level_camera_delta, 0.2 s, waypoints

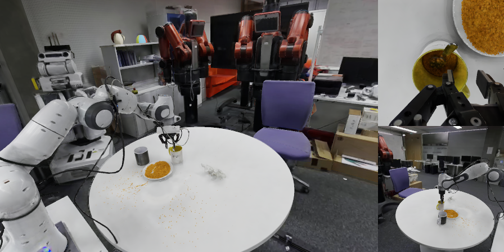R -165 633 1100, 0 100 -3, -100 0 -3, 38. Camera 748, -3 41 91, 100 7 0

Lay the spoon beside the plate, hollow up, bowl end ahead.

R507464483485521503506
